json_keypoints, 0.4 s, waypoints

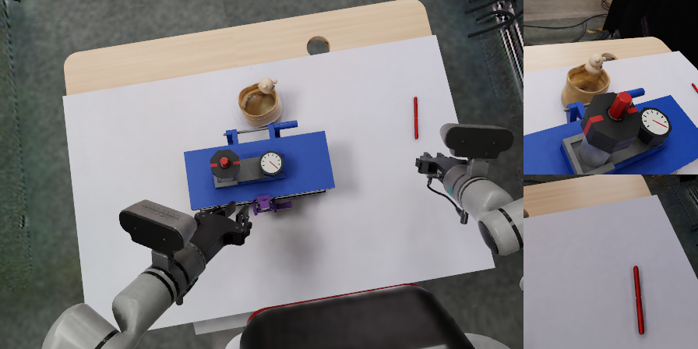R 291 -319 74, 45 -9 -89, -21 -98 0, 21. L 245 61 176, 46 -54 -70, -48 -82 32, 20. Camera 155 35 984, 18 -3 -98, -17 -98 0
{"right": {"points": [237.0, -307.6, 180.3, 295.7, -299.0, 74.0, 287.2, -338.7, 74.0]}, "left": {"points": [189.4, 126.6, 259.7, 235.5, 44.9, 182.2, 254.8, 77.7, 169.6]}}

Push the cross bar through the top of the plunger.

{"right": {"points": [236.4, -307.8, 145.1, 295.5, -299.2, 39.1, 287.4, -338.6, 38.9]}, "left": {"points": [189.2, 126.3, 260.2, 235.3, 44.9, 182.4, 254.4, 77.4, 169.9]}}
